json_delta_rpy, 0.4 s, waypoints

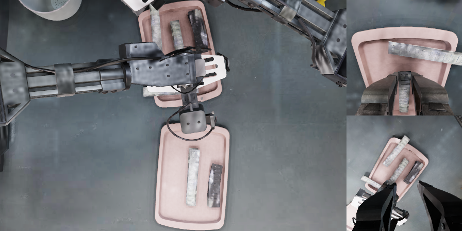R 237 29 191, 5 6 -100, 73 -68 0, 30. L 129 -3 24, 16 2 -99, -21 98 -1, 17. Camera -8 -11 854, 5 3 -100, 2 -100 -3

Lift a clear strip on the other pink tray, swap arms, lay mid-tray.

{"right": {"position": {"x": -1.3, "y": 0.1, "z": -1.1}, "rotation": {"roll": -0.2, "pitch": 0.1, "yaw": 0.2}, "grip": 0.47}, "left": {"position": {"x": -2.3, "y": 0.8, "z": -4.6}, "rotation": {"roll": 0.4, "pitch": 0.1, "yaw": 0.3}, "grip": 0.17}}
